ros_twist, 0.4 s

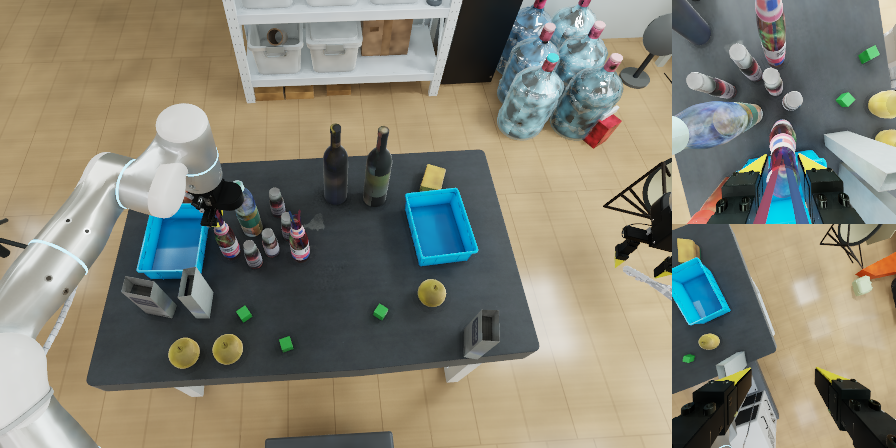R 428 -635 406, 0 0 -100, -34 -94 0, 69. L 698 275 207, 0 0 -100, -99 16 0, 28. Camera 95 -17 1204, 50 -2 -87, -4 -100 0

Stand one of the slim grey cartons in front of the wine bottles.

right_twist: {linear: {x: 0.000, y: 0.000, z: 0.000}, angular: {x: 0.00, y: 0.00, z: 0.00}}
right_gripper: {position: 0.070}
left_twist: {linear: {x: 0.000, y: -0.002, z: 0.065}, angular: {x: 0.00, y: 0.00, z: 0.00}}
left_gripper: {position: 0.063}
